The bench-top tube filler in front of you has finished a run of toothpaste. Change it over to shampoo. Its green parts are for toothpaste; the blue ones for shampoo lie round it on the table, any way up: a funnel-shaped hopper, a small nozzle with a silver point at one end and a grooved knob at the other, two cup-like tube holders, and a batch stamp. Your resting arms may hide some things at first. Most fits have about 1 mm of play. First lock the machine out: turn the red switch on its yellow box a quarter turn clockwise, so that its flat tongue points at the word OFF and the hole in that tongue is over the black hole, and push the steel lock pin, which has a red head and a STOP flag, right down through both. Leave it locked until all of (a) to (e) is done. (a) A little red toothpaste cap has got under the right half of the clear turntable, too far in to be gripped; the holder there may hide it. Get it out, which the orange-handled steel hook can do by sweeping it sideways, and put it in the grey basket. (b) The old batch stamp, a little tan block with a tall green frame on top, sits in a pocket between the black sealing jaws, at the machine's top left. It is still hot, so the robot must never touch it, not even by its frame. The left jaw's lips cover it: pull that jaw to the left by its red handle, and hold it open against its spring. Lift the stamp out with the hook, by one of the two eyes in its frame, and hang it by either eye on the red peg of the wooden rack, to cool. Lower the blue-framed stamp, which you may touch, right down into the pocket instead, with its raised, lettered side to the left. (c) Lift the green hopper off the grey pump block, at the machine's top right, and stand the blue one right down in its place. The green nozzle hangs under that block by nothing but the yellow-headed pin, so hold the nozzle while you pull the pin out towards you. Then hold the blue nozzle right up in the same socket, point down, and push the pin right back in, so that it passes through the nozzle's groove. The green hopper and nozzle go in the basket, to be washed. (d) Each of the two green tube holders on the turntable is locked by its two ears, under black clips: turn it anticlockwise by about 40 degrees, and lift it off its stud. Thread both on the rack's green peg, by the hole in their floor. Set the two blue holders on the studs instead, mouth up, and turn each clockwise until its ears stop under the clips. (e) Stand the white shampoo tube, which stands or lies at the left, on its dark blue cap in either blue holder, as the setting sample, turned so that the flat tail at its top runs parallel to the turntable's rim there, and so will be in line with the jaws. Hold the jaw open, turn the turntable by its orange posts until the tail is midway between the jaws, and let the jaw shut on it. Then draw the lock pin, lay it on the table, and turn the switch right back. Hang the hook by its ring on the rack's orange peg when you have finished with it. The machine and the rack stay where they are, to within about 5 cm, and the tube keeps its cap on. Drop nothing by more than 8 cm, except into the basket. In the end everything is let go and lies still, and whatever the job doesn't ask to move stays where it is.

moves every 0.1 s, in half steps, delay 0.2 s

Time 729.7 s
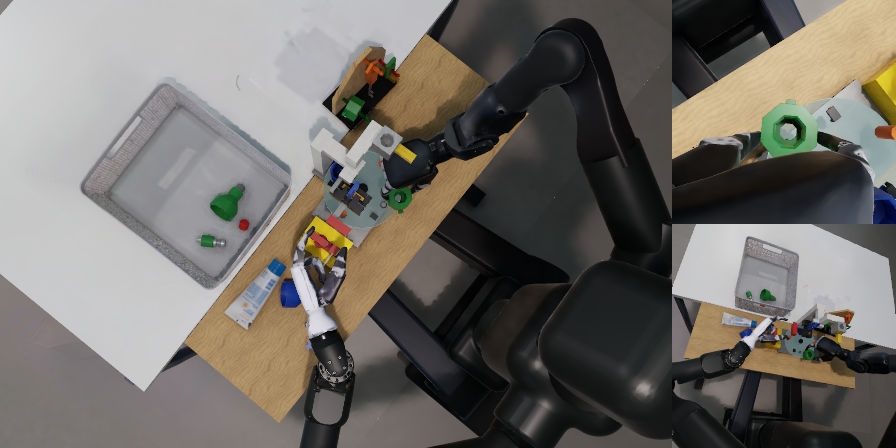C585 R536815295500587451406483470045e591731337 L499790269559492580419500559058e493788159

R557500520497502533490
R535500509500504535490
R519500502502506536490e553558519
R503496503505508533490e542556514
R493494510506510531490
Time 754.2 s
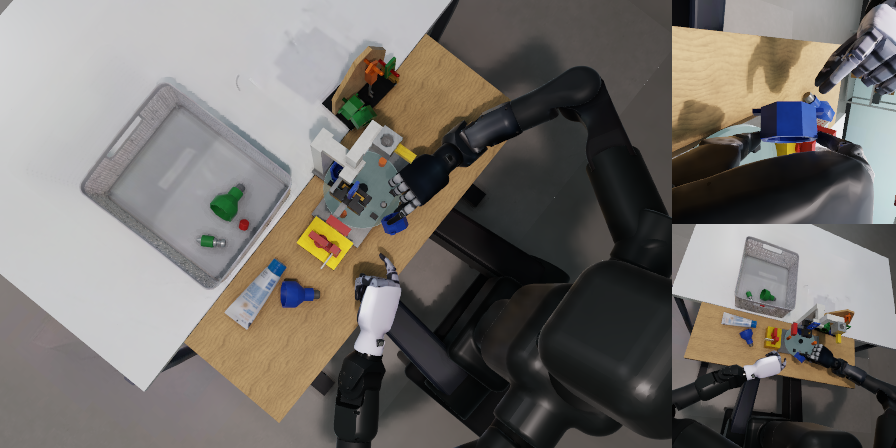C585 R532815285453559435470419449045e615786339 L519819258463564567553455572050e510805148

R495492515534492521490 L467502475475474492500
R496494509533492521490 L457506468475474493500
R495494507533492521490 L450504465476476494500
R497494503533492521490e490470509 L440508463477474492500
R497496503533494521490e492472508 L433510464475474493500
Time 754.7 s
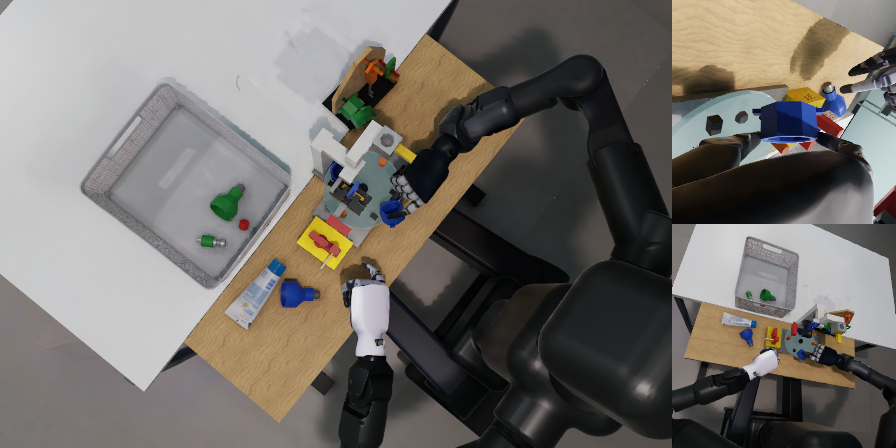C585 R530814289444567451488435425045e612779342 L511822251457581540531472591050e508802147

R497496501521496511490 L452504479484484497500
R497494501521496511490 L449502487486482498500
R499498502530494517490 L441512485480476491500
R499496502519496512490 L451504492486484496500
R499498502518496510490 L455500504488486497500
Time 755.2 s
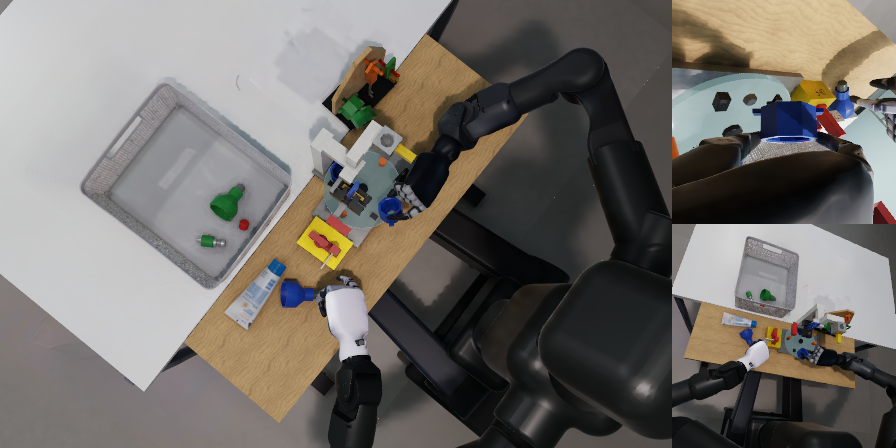C585 R530815290436569466499455411045e611775343 L499826244458590515512489599050e504797148

R499500502523496512490 L458508506483482493500
R497498501520496513490 L460504511485484495500
R497498503526496516490 L479496513494494498500
R498502506532496516490 L492494509
R498498506535496515490 L498498504e503508503
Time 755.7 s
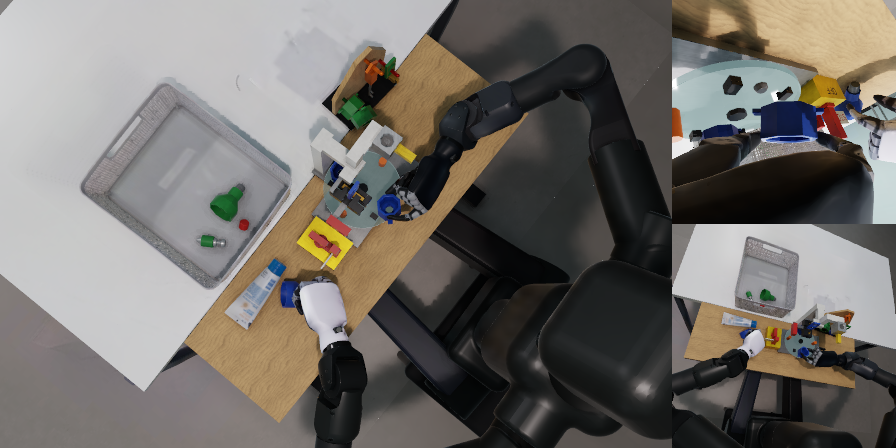C585 R529815291430567477505473404045e611772344 L490827245460592500501500600050e500795153

R495498507535498515490
R497502503521498511490e504502500
R498508499508498506490e505514498
R501516498
R504524495503498499490
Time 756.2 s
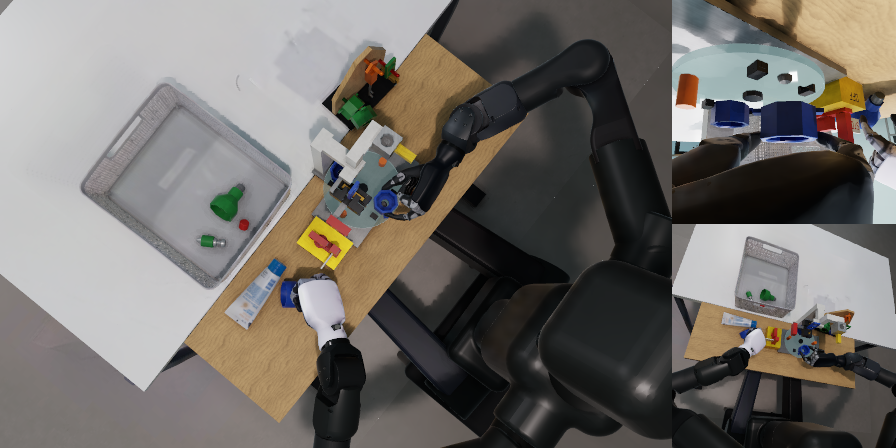C585 R528814293422562491509496400045e611770344 L490827245461592501501500600050e499796154

R502522496504498500490
R500520496
R500512496
R502508496
R501504498
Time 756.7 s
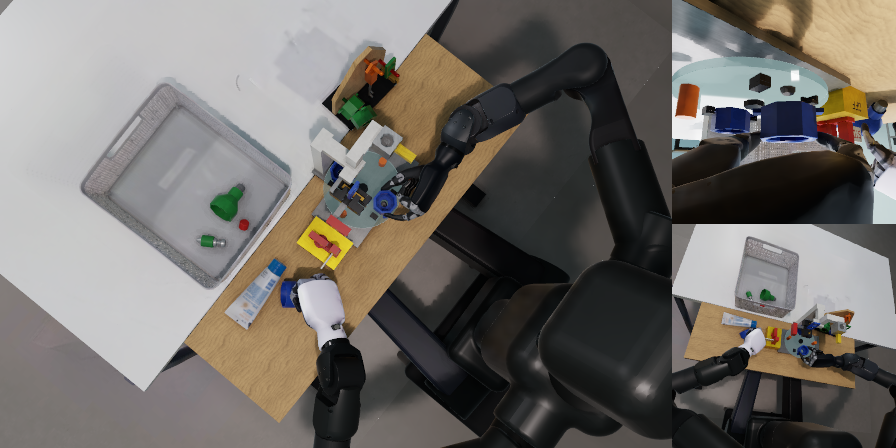C585 R528819293422562492509498400045e611772344 L490827245461592501501500600050e500796154

R501504498
R501504498
R502504496
R500502496
hold
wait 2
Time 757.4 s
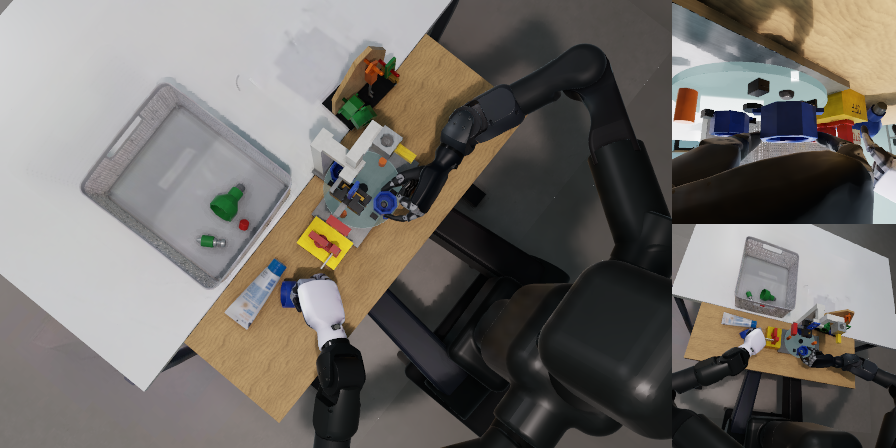C585 R528819292422562492510498400045e611773344 L490827245461592501501500600050e500796154

hold
R500504500501504498490
R499508502501508498490
R503512499
R503516497
R503516499
R500516500
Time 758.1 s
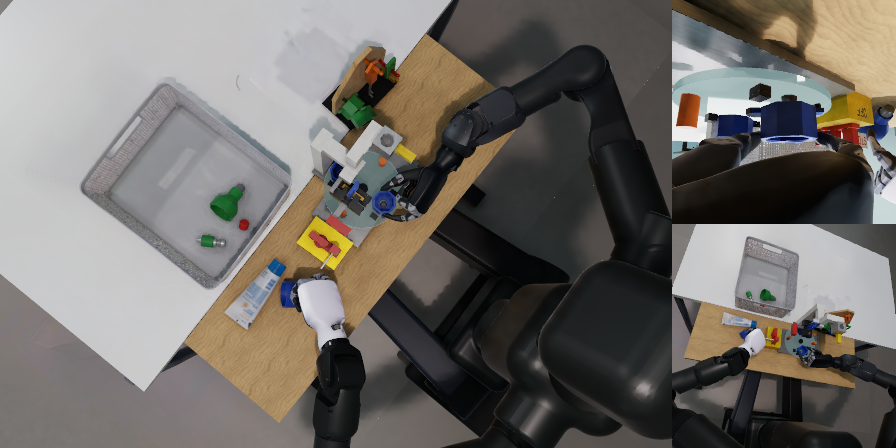C585 R528821293422563495506499400045e612774343 L490827245461592501501500600050e500796154

R500516500e507522494
R501514498e508524492
R502512501
R504510502
R503508503
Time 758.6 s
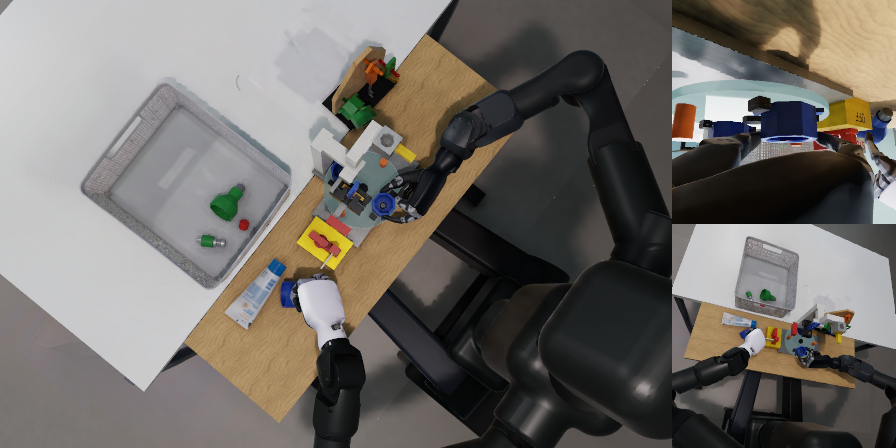C585 R528823292421562494506498400045e612777342 L490827245461592501501500600050e500796154

R503508503
R503508503
R503508503
R503508503
R503506503
R501506503
R502506501
R502506501
R501506503
R502506501
R502504501
R501504503
R502506501
R502504501
R502504501
R502506501501500498514
R502504501
R502504501
R499496497499500502494
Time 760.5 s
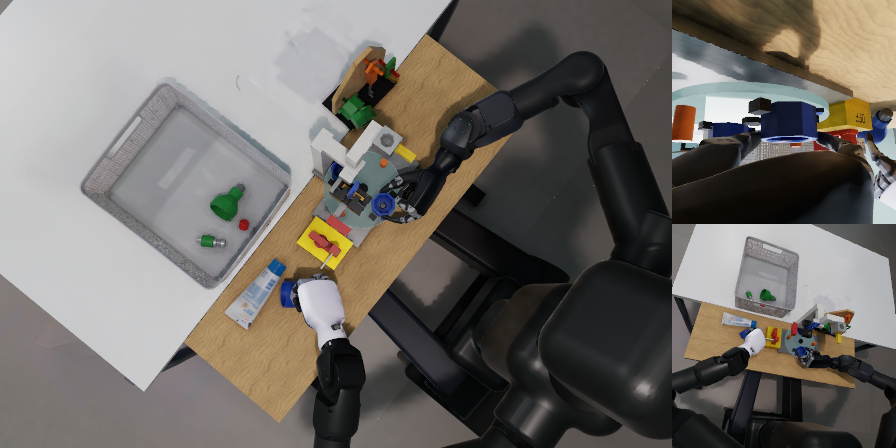C585 R528824293423563495506499400048e612778342 L490827245461592501501500600050e500796154

R493482497498500506493
R493484497498498506500
R494486498
R496492498
R499496497
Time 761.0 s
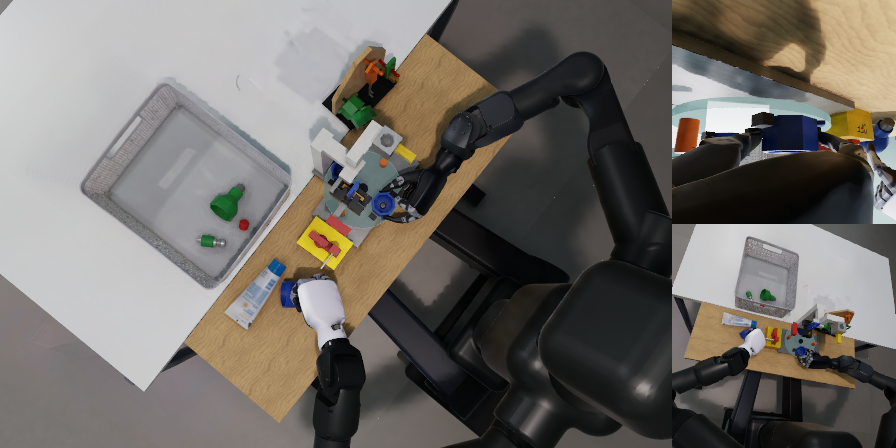C585 R528825293423564494506499400047e613779342 L490827245461592501501500600050e500796154

R501496498499516502500
R500496500499530502500
R505498498498534499500
R508502492498534499500
R508502492498534499500
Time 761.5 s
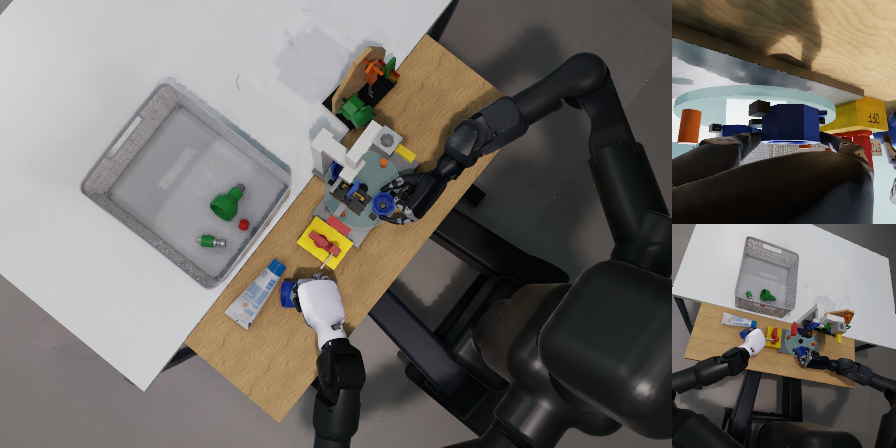C585 R527824293422562507490499401047e615781341 L490827245461592501501500600049e500796154

R508504492498534499500e521548481
R506504492498534499500e517554475
R510510487494534498500
R509512484496534498500
R506510487497534497500
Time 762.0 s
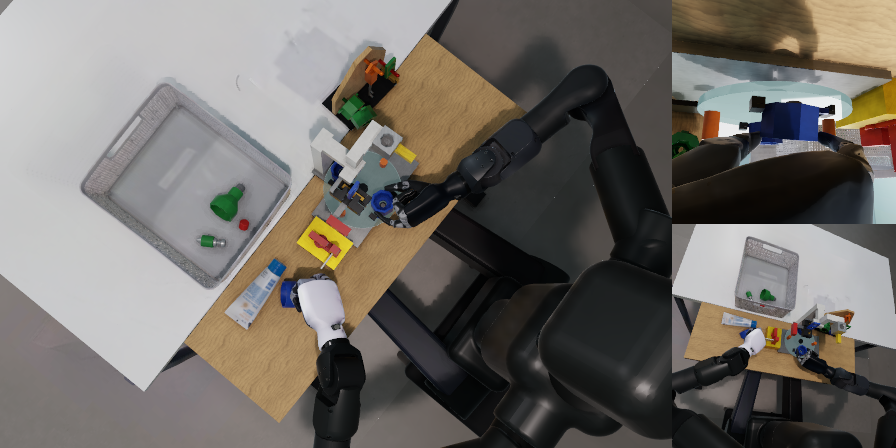C585 R527822293428561532459498409047e618790337 L490827245461592501501500600049e500796154

R507512490497534497500
R506512492497534497500
R506512496497538497500
R507512499500538496500e487562444
R509514504500526496500
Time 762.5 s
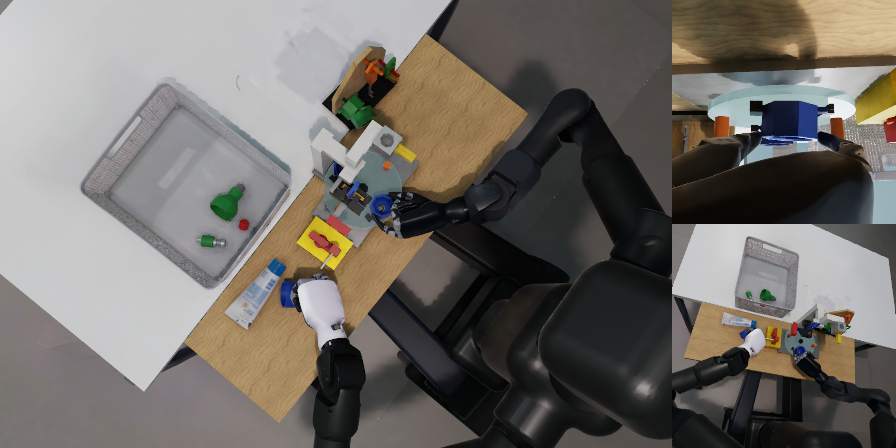C585 R527822290439562550434496425047e615801330 L490827245461592501501500600049e500796154

R510514507497514497500
R512514512500506496500
R512514512501506494500
R510512513502506494500
R512514514502506494500
